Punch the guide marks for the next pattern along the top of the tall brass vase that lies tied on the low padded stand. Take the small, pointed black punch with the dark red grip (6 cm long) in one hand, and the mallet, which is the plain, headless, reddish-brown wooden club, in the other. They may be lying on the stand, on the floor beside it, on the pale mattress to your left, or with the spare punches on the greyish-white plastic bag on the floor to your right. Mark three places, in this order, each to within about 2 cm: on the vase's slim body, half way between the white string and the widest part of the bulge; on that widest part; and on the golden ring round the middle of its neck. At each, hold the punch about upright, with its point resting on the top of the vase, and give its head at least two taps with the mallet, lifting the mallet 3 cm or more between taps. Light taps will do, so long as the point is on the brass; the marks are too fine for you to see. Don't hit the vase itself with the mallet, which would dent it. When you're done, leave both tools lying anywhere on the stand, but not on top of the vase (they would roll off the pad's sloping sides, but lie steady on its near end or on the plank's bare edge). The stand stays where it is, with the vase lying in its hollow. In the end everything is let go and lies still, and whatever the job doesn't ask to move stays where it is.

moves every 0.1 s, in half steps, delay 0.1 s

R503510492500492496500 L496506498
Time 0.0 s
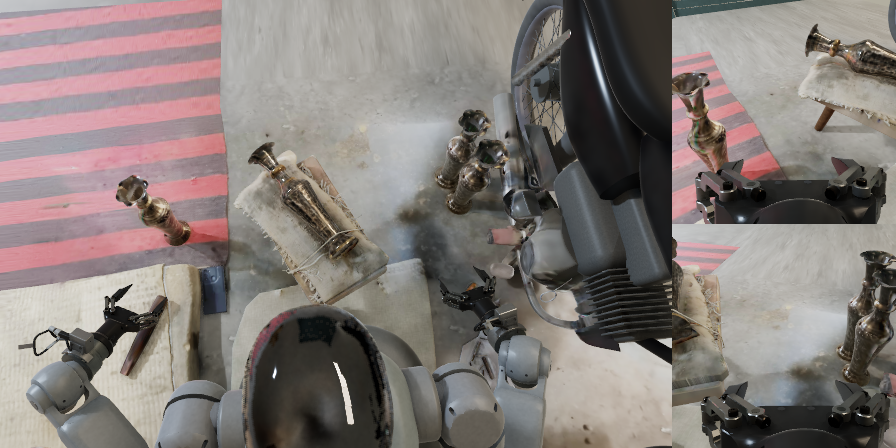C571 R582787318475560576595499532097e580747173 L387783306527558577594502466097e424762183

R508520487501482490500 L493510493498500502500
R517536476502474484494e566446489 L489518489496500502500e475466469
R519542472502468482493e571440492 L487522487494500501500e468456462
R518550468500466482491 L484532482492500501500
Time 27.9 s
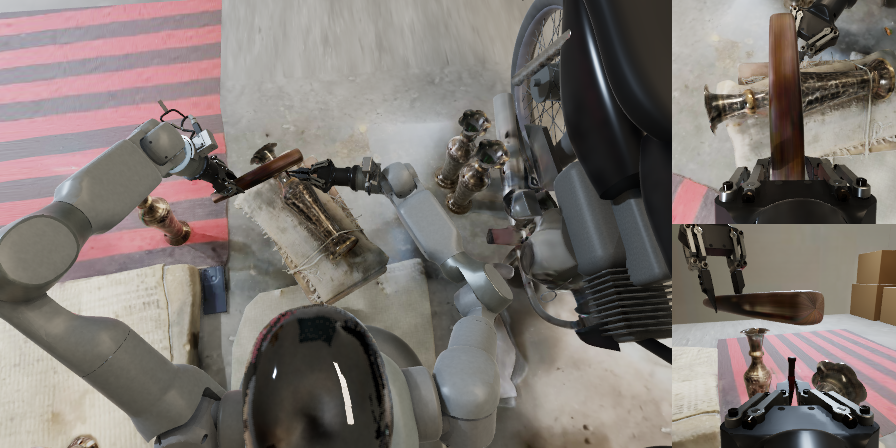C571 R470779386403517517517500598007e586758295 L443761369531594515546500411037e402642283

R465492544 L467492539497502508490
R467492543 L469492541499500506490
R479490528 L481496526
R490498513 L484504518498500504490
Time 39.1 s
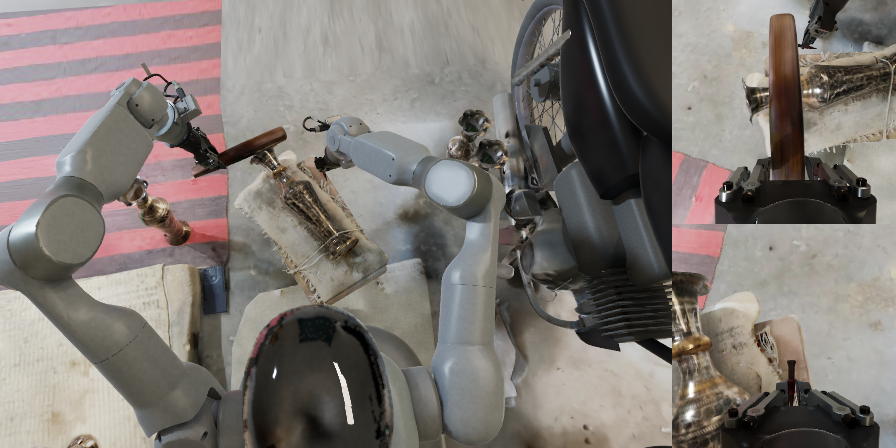C571 R494801398475595521591515539008e567682326 L434753380525596512545499411037e409642289

R486482496520482522492
R485480494519480524492
R487480494519482524492
R488480497520482522492
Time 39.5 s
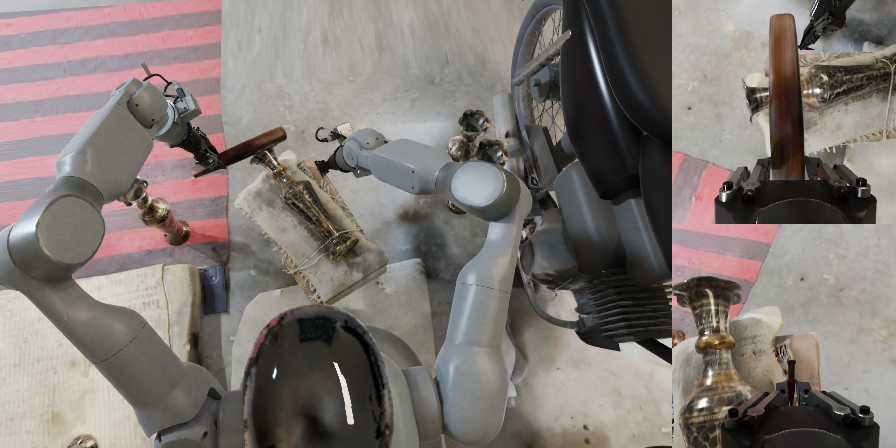C571 R491797398457586530582522553008e577682324 L434753380525596512545499411037e409642289

R489482495520482522492
R491484495520482522492
R491486495520480522492
R490484497520480522492
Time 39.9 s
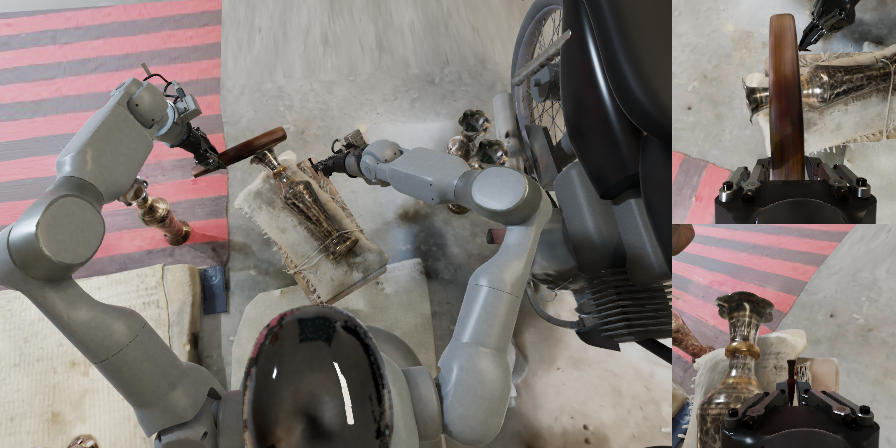C571 R487792398439572534568525568008e586684322 L434753380525596512545499411037e409642289

R488484499520482522492
R486484500520482522492
R484482500520482522492e521546494
R480480502522482523492e514550498
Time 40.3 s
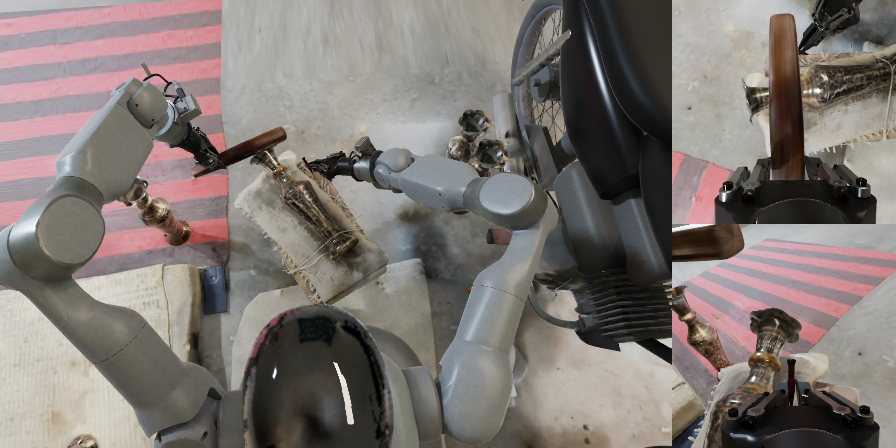C571 R483788396423555533553524582008e590690321 L434753380525596512545499411037e409642289

R473474505521484525492
R469474505521482525492
R466476502521480525492
R459476503522482523492
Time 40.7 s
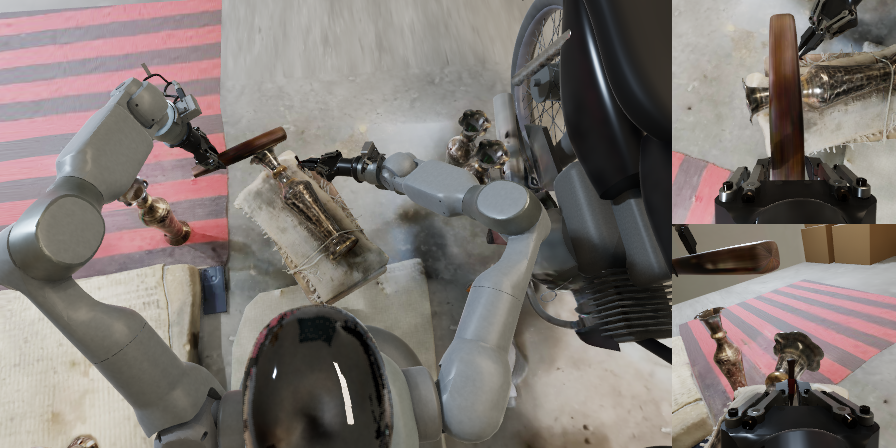C571 R477783395411535528536519591008e590699321 L434753380525596512545499411037e409642289

R455474505522482523492
R454472501522480523492
R453474503524482523492
R455480505522482523492e446582498 L498516500
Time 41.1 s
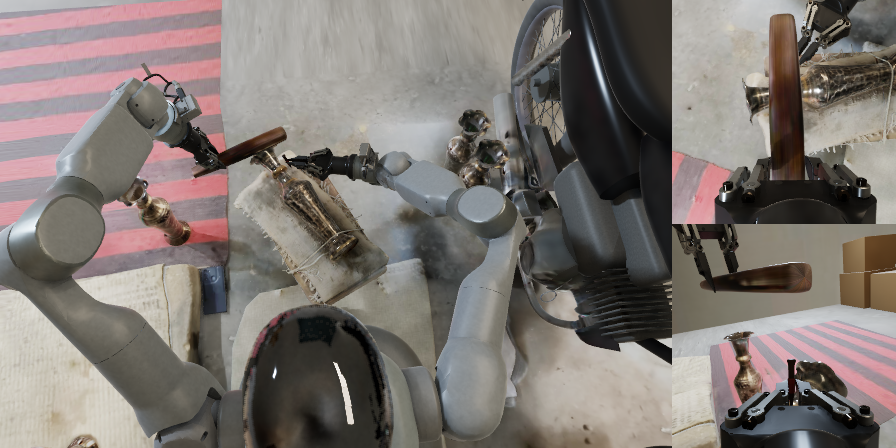C571 R469778395403516519520509598008e583711322 L434753380525596512545499411037e409642289

R455490503520482522492e432594492 L496530500
R475504511512492515492 L496536496
R488518515506500505492 L496528496
R497520510 L498520498
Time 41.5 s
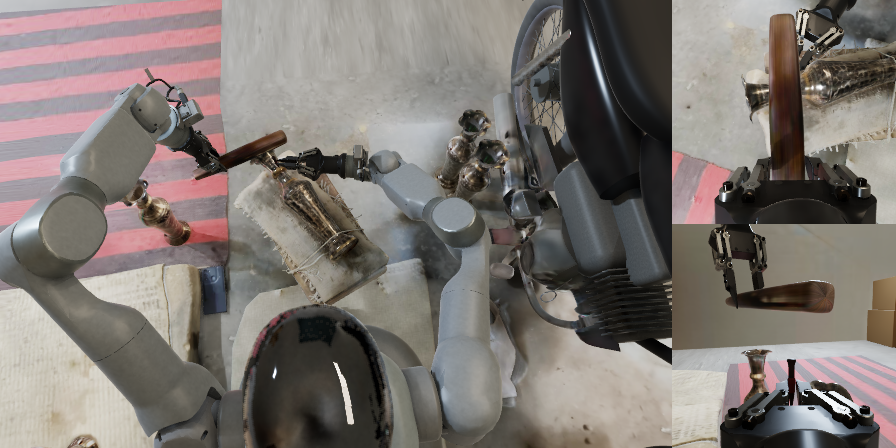C571 R462779394400503509509500600008e573725322 L433757380525596513545500411037e409644290

R498518504 L498516498
R498516502e493530489 L498514498
R498510502e497526490 L498510500
R499500506 L498510500
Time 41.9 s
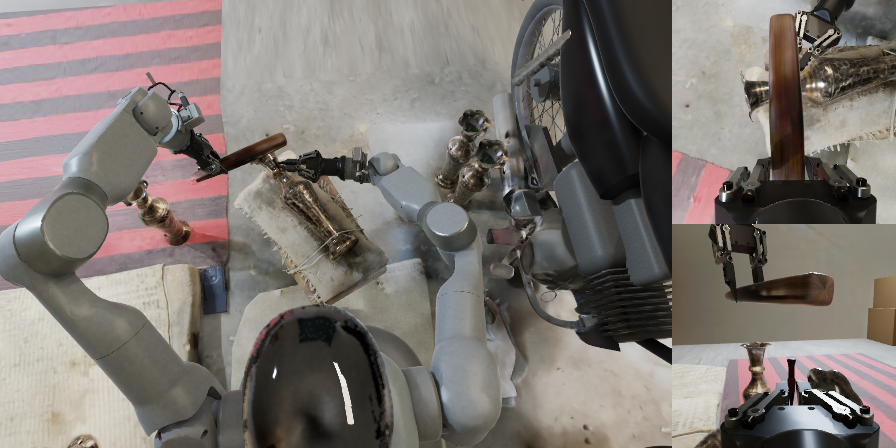C571 R462783394400504509509499600008e570730320 L433760380525596512545500411037e408645291

R500502504 L498512500
R500508502 L498512500
R500510502 L500512498
R500512502 L500512498
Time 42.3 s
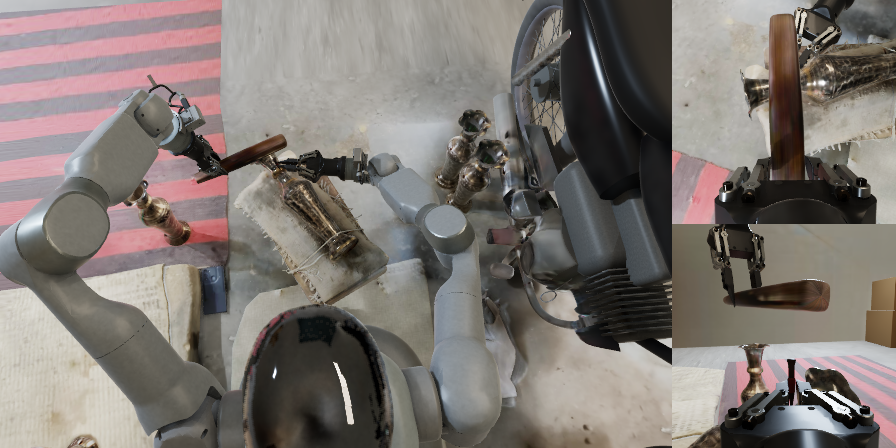C571 R462784395400503509509499600008e569732320 L432762380525596513545500411037e408646292

R500512500 L500508498
R500510500e501514494 L500504498
R500510500e503512494
R502508500
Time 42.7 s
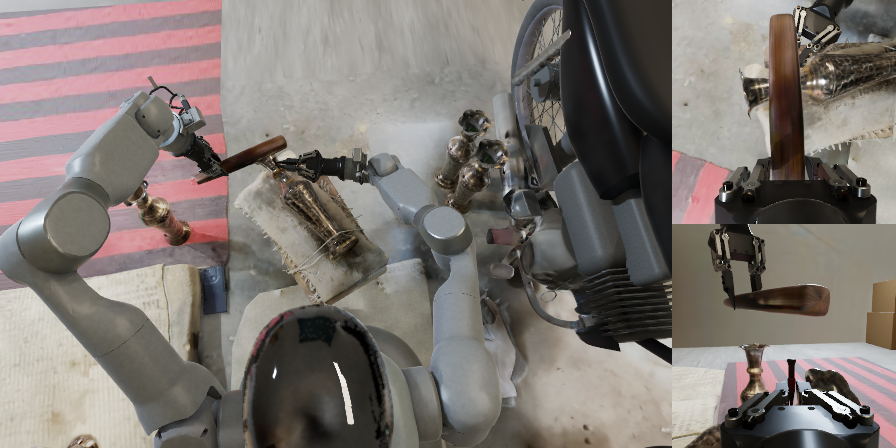C571 R462784395400502509509498600008e568733319 L432763380525596512545500411037e408646292

R502510498
R502510498
R502510498
R502510498
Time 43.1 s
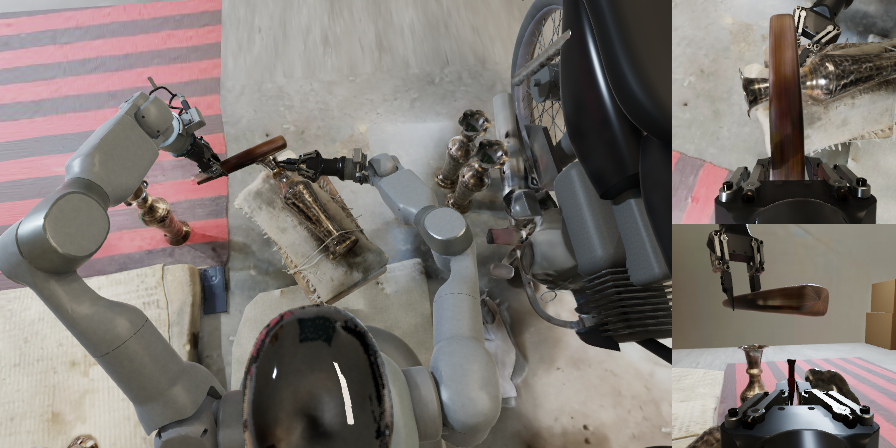C571 R462784395400502510510499600008e568734319 L432763380525596512545500411037e408647292

R502510498
R500510498
R502510498
R502510498
R502510498
R502510498 L500520500
R502510498 L500540500
R502510498 L500562496
R502510498 L500570498
R502510498 L500558496
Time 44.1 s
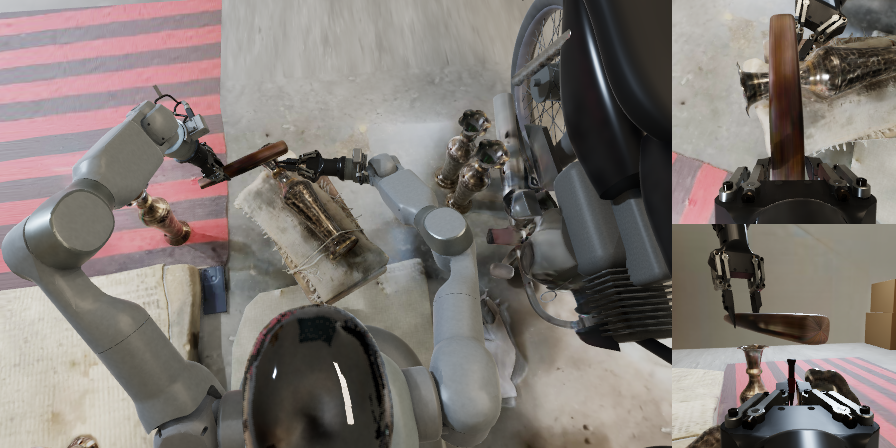C571 R462784395400502510510499600008e568734319 L433772380525596513545500411037e407650294

R502510498 L498496498e487504494
R502508498 L498444502e487480476
R502508498e503514492 L501446506
R500508498e503516492 L502460504
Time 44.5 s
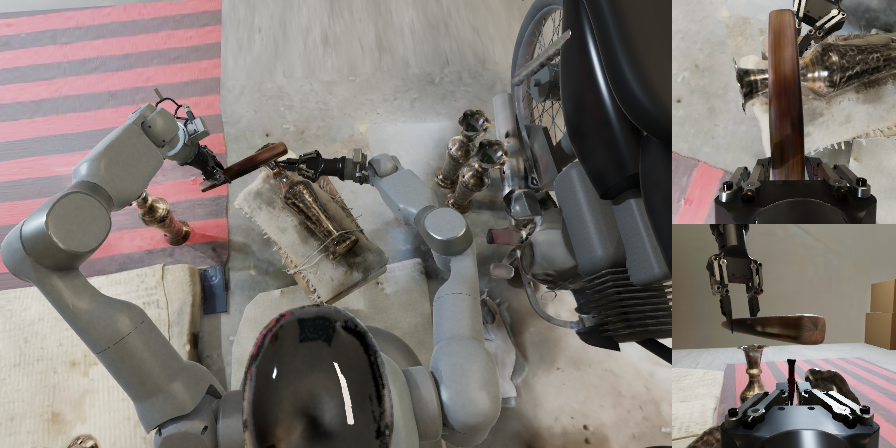C571 R462784395400502510509499600008e568734319 L433771380526596512545499411037e406651294

R502506500 L498468498
R502508498 L496490502
R502508498 L496520502
R502508498 L496554498
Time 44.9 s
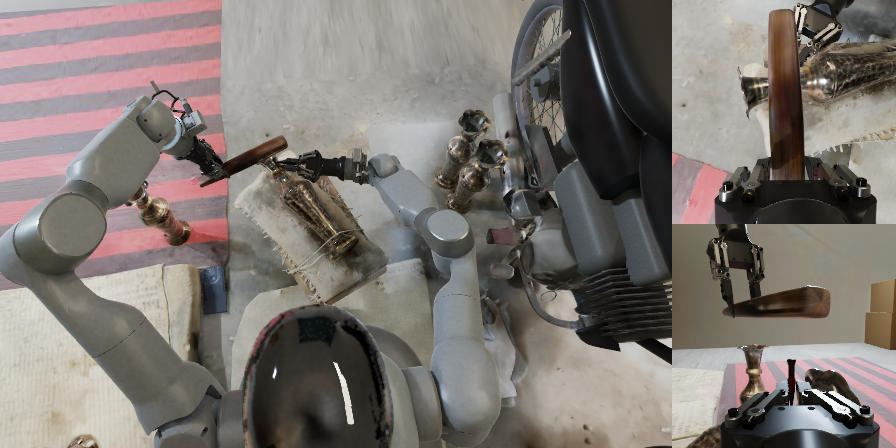C571 R461784395400502510510499600008e569735318 L433767380526596513545500411037e406650293

R502508498 L498568498
R502508498 L500558498
R502508498 L500496500e489506495
R502508498 L500444504e486480478
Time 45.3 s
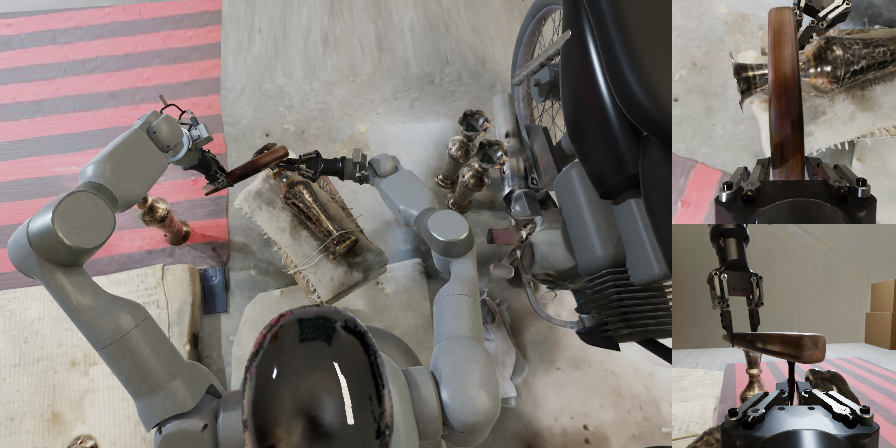C571 R461784395400502510510499600008e569735318 L433778379525596512545499411037e405654296

R502508498 L501446506
R502508498 L502462502
R502508498e501512494 L496468496
R502508498e501514492 L496490500
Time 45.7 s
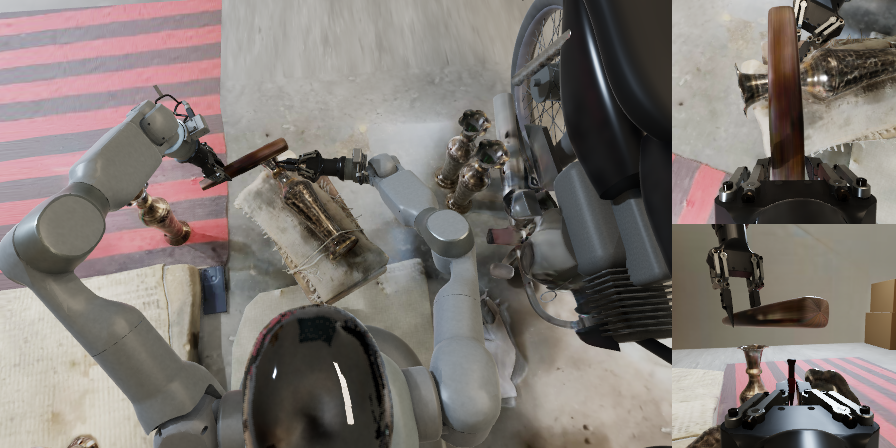C571 R461784395400502510510499600008e569736318 L433769380526596512545499411037e404652293

R502508500 L496520502
R502508498 L496554498
R502508498 L498568500
R502508498 L498558498
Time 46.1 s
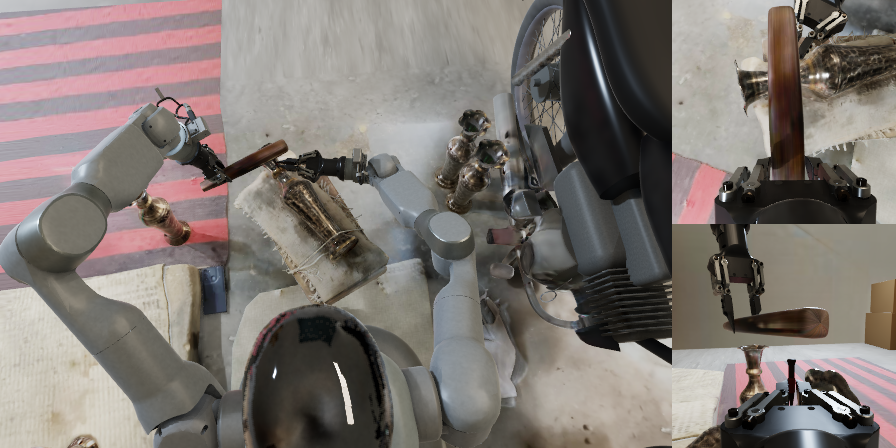C571 R461784395400502510510499600008e569737317 L433774380525596513545500411037e404653294

R502508498 L498496500
R502508498 L498446502
R502508498 L497446506e490480481
R502498498 L498464502e492488485
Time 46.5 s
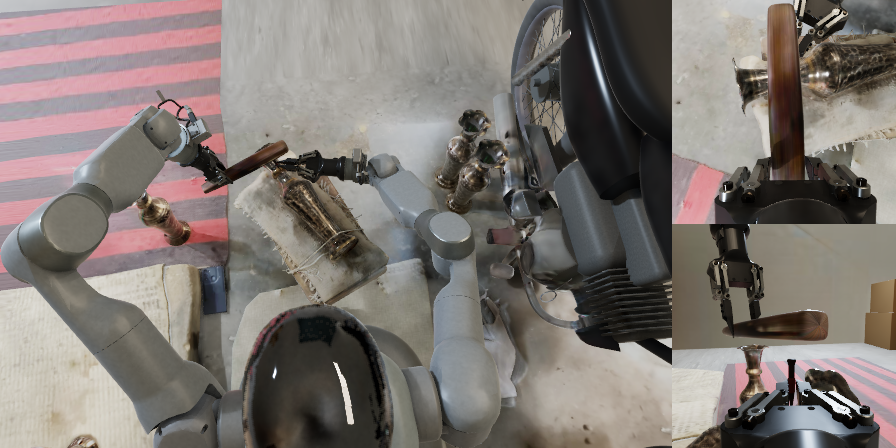C571 R461784395400502510510499600008e569737317 L433773380526596512545500411037e403653294

R502488498 L500468498
R502474498 L500448500
R502462500 L498436502
R500460500e527492497 L496446502
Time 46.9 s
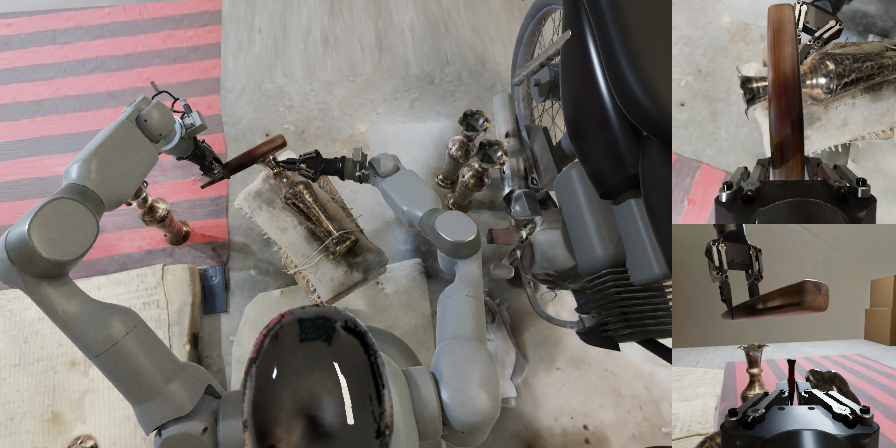C571 R462782395401503510510500599008e572735317 L433764380526596512545499411037e403651291

R500468498e521498496 L496460504
R500472504 L496482500
R500482504 L496492502
R500488502
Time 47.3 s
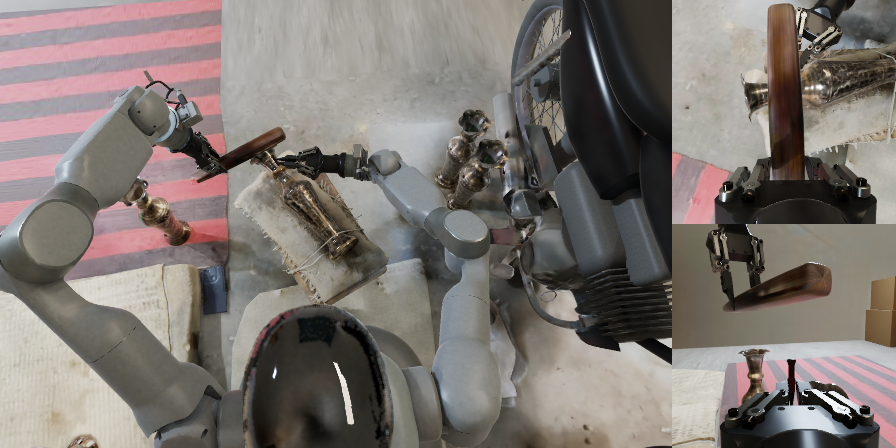C571 R462778394401504510510500600008e576734317 L433758380526596513545499411037e403647289

R500490502
R500490504
R500490504
R500490504
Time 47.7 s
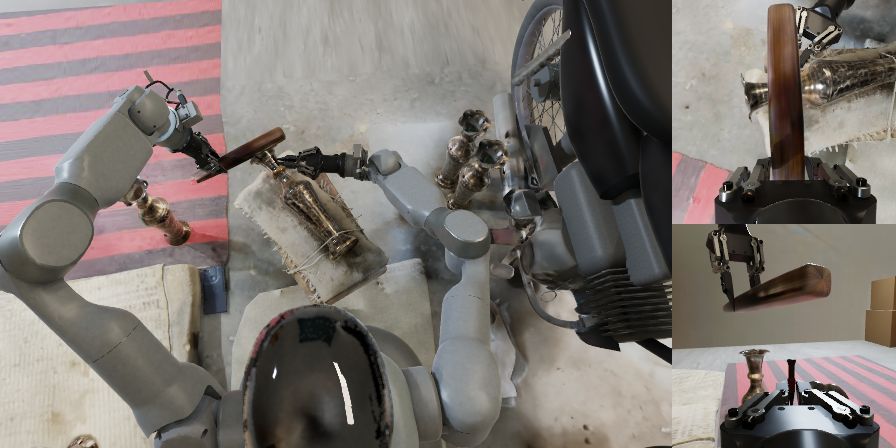C571 R462778394401504510510500600008e576734317 L433758380526596512545499411037e403647289

R498490502
R498488502
R498488502
R498490502
R500490504
R500490504
R506496505496506498492 L518502484502498500490
R511500505491510491492 L536504468
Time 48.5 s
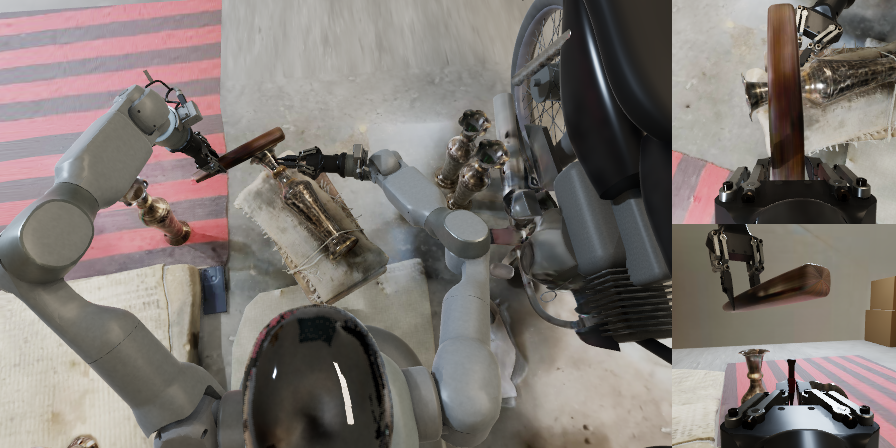C571 R462778395401504511511501599008e577734317 L433758380525596513546500411037e403647289

R518502500489512487492 L554508450502500500490
R520502500488512485492 L558510446
R517502496487510487492 L556508448500502500490e514468479
R516500500489510487492 L554506450502500502490e522464482
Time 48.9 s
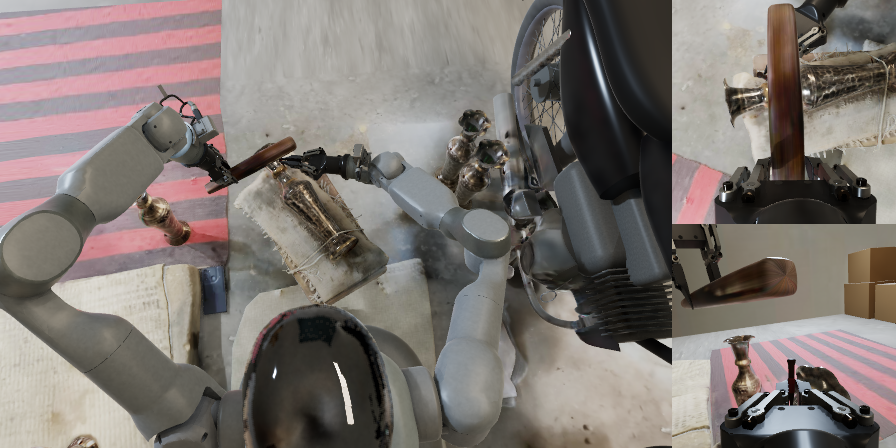C571 R465781396403516519521508597008e586729316 L442759372524596515547502412037e402643284

R516502498487512487492 L552508448
R516500500487512487492 L550510445500502502490
R516502498487512487492 L552510448502502502490
R516502502487512487492 L558508448e538462486
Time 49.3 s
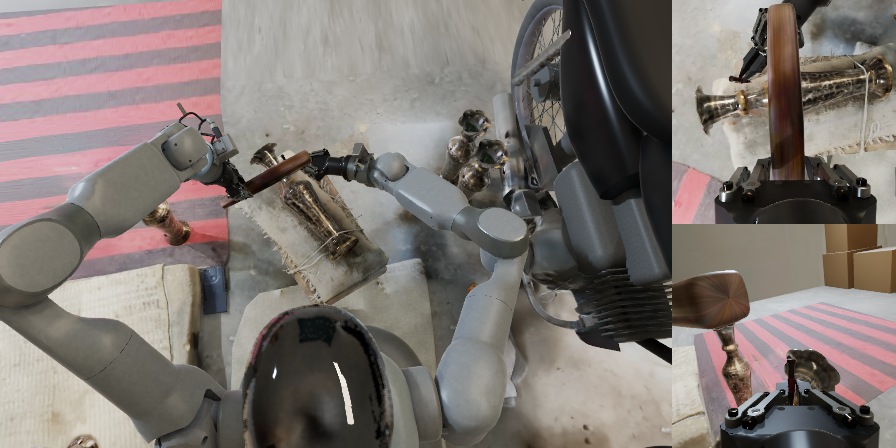C571 R469783397408529526531514594008e593724315 L451760363521596517548505412037e405637280

R514502500487510488492 L556508448502500502490e549458489
R514502502487512487492 L546508449
R516504502488514485492e517490494 L549512443502500502490
R512502499489510487492e513494495 L552510448e543470491
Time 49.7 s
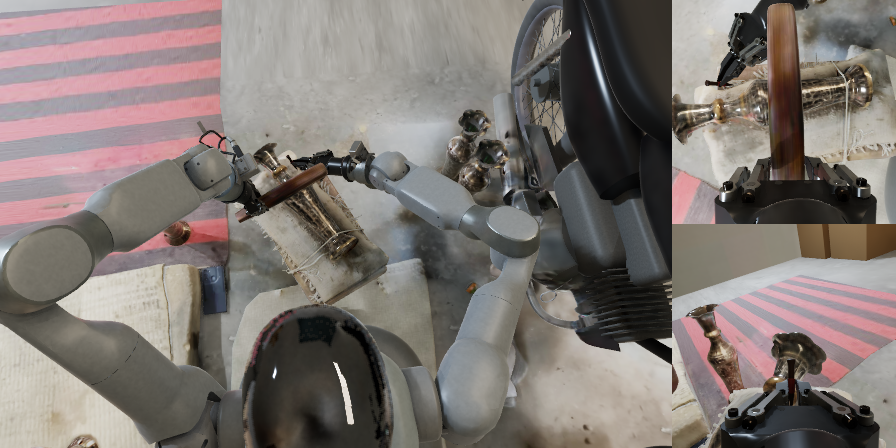C571 R473787397415542531542519589008e596720315 L461761354520596520549508413037e412631278

R512498501489512489492 L554514448502502502490e555468494
R513500506487514488492 L548518451503500506490
R510496503489512489492 L546520449
R511500505489512489492 L548522449502500502490
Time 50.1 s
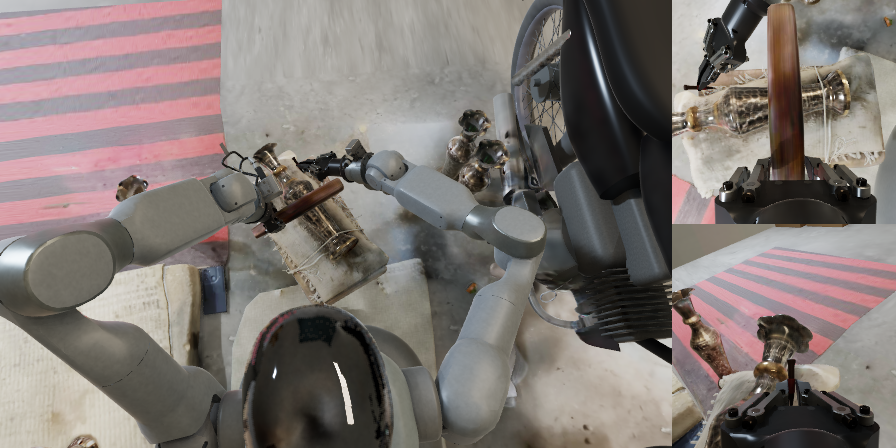C571 R477790398424555534553522582008e598719314 L472763344518596521549510413037e420626277

R512502503487512487492 L548528451
R511500505487512487492 L550530447502502502490
R506498503489512489492 L546538451502500504490
R508502503489512489492 L546542451502500504490
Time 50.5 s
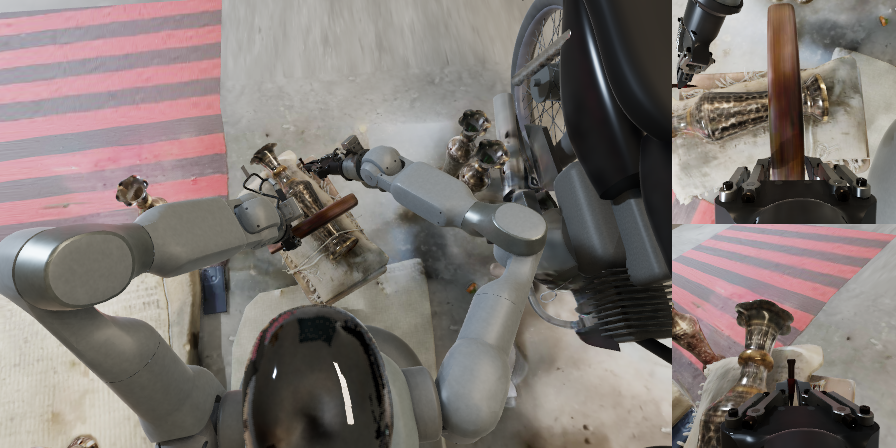C571 R481793398434566536563523574008e597716316 L481768336515596524550514414037e426626280

R506504503487510488492e480464518 L542542452502500502490e505532545
R505502507487512488492e475456523 L539546456502500502490e492546553
R515512508488512483492 L541552456502500502490
R514520500488512485492 L539550460
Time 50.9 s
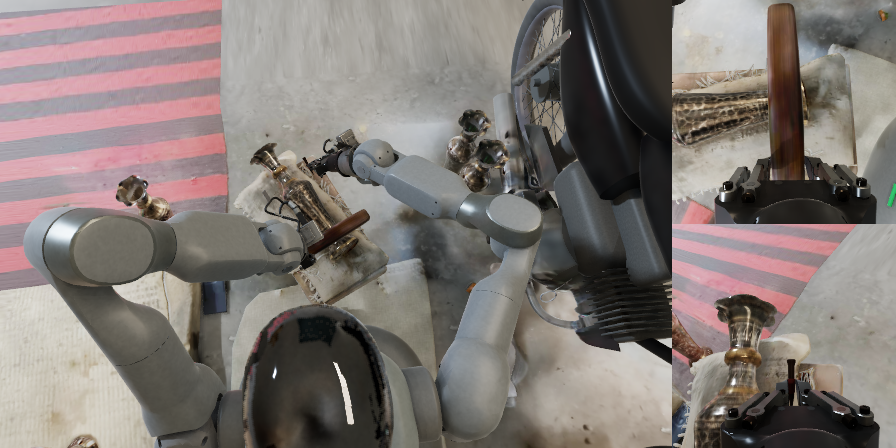C571 R484795399444576534572523566008e593711319 L489777328512595527551517416037e429632289

R510512503489512487492 L535552462502500502490e507562563
R510510503487512487492e464458520 L532558463504498502490e500580572
R507504507489512489492e459448524 L535556458
R515510510490512483492 L532556463502500502490
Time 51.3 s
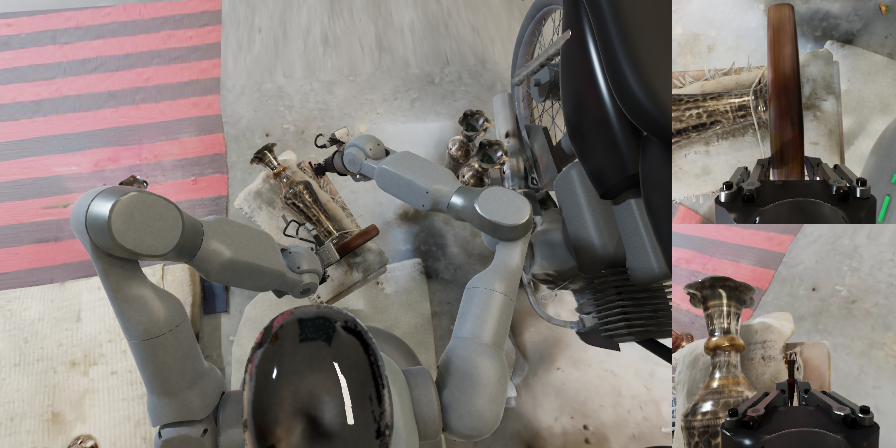C571 R487799399456584531580521556008e587707322 L495788322510595530551521416037e434644301

R518520504486514482492 L531560471e521590561
R507510507487512487492 L529556473502500502490e501602559
R511522509491510487492e440454517 L518560486
R517544508492510485492 L512568499500498500490
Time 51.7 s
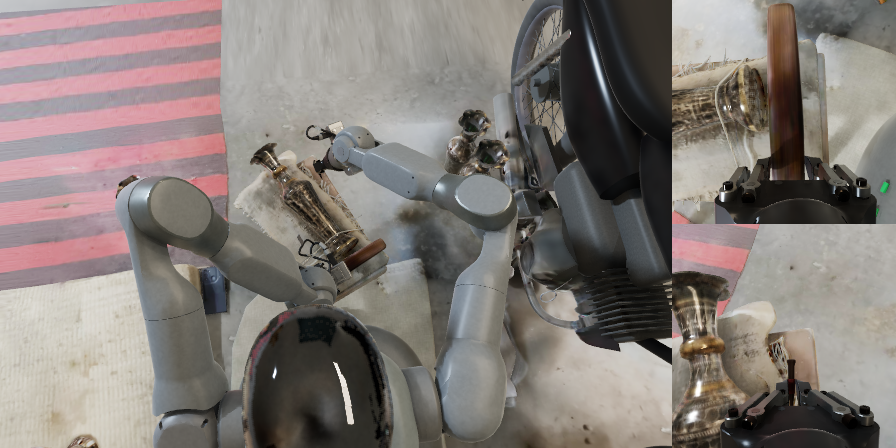C571 R491803400468591526587517546008e578700325 L500799317508595532551523417037e438659311

R512538503493506489492 L500550502e481582526
R500534502e463496506 L495538508e455584521
R498542504e471508505 L499542508
R500542502 L497538506
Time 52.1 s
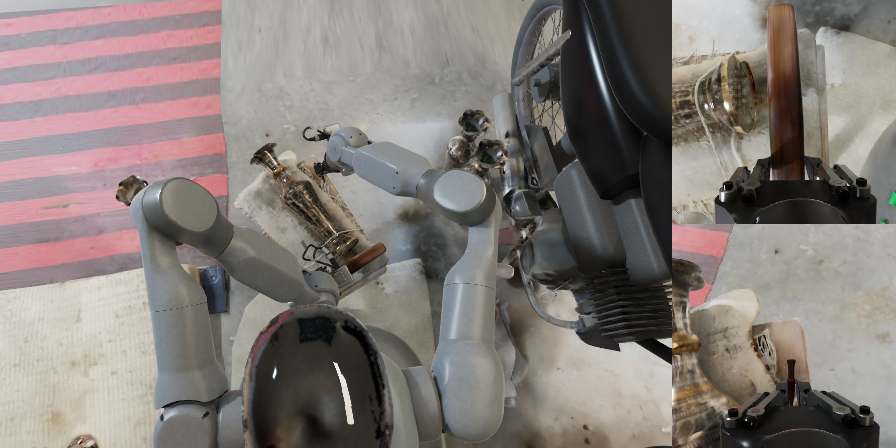C571 R493811400474594523589514543008e570698327 L501809318508595532551524417037e435673316

R498532502 L495530506e465562506
R493510505 L500516502e466550502
R496500504 L500506498
R496496504500502500515 L502500498500500500525
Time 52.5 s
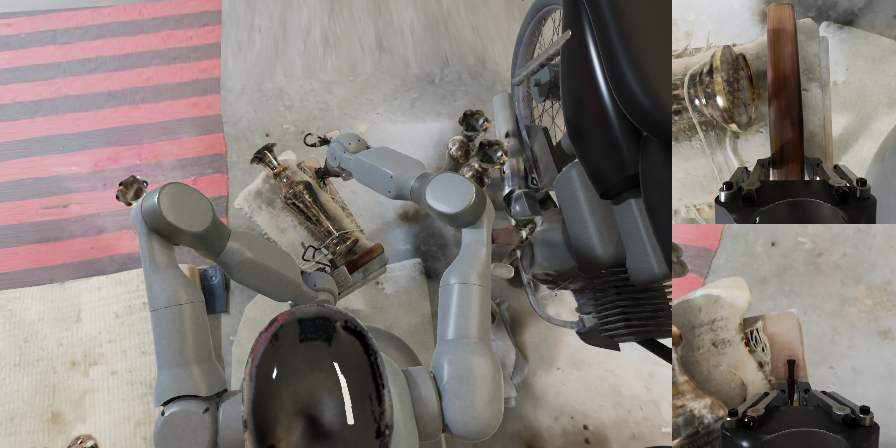C571 R493817400475594523589513543008e567701327 L500814319507595532551524417037e431682317

R496496504500502500514 L502500498500500500525
R494496501502500502512 L502500498500500500522
R494496499 L500502498500500500507
R496496500
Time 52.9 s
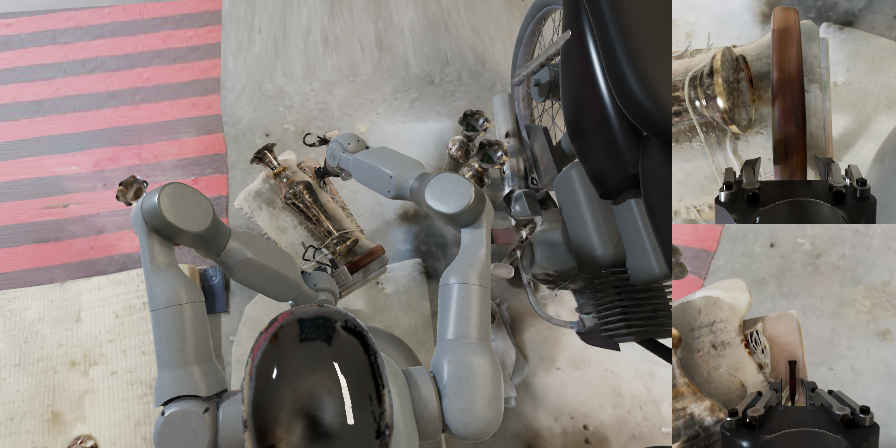C571 R493817400476594524590513542021e567701327 L500814319507594532551524417059e431682317

R496494502
R496494504
R500470500 L499474494
R504444498 L497448492
R515412496500500502510e531432495 L489418487500500500510e450460478
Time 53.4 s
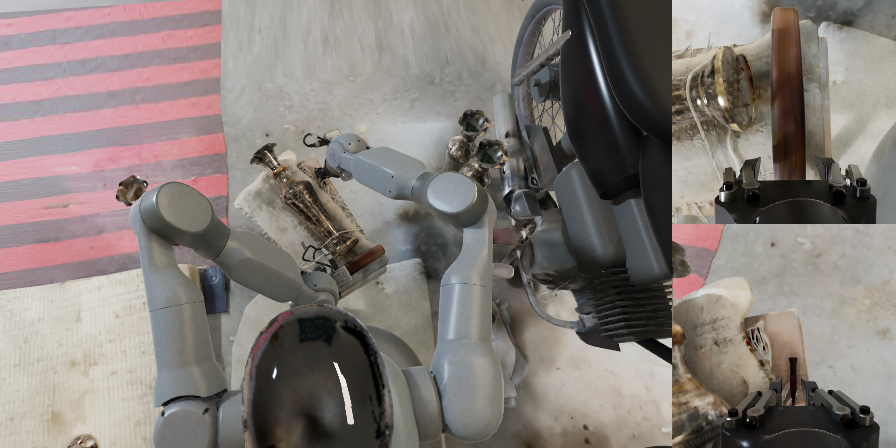C571 R494815399476594524590512543021e569699327 L500811318507595532551524417060e430680316

R523398493500500502510e542420489 L480406480500500500510e439448469
R529416495502500500514 L484420480500502498514
R525440491500500502509 L486438484500502498509
R513470491498500502505 L489468491500500500505
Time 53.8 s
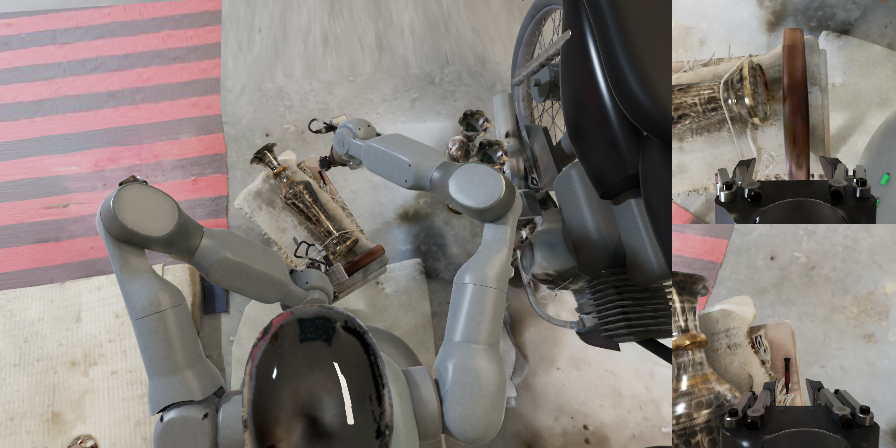C571 R498798398475594524589513543034e575687325 L497795316507594532551524418073e422670312

R504486500e498480498 L498490496
hold
R496496502
R494496501
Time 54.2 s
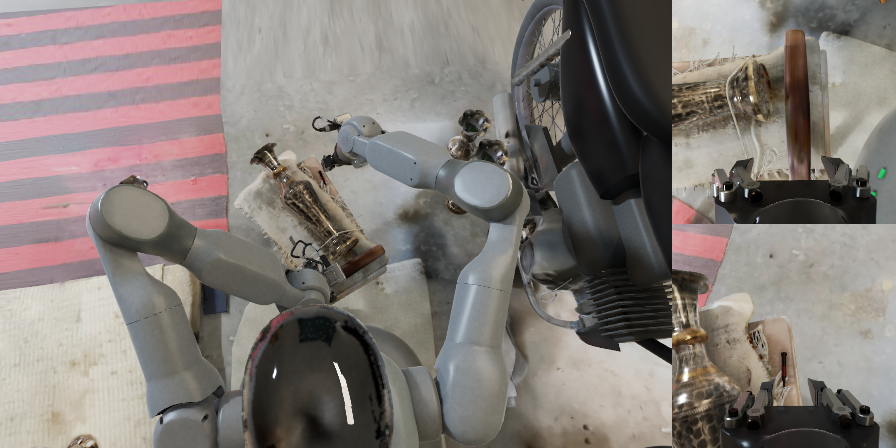C571 R500796398475594523590513543037e577683325 L496792315507594532551524418076e420668310

R494494501
R494494501
R494494501
R494494501
R494494501
R496496502
hold
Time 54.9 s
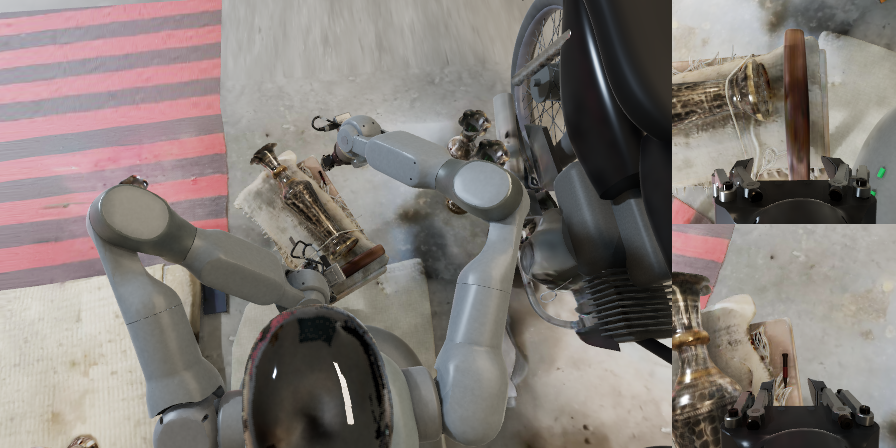C571 R500795398475594523590513542037e577683325 L496793315507594532551524418076e420668310

hold
hold
hold
hold
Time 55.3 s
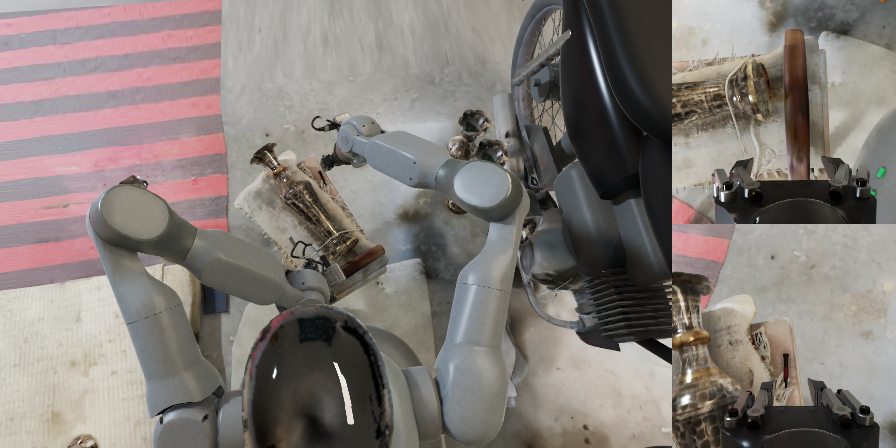C571 R499795398475594523589513543037e577683325 L496793315507594532551524418076e420668310

hold
hold
hold
hold
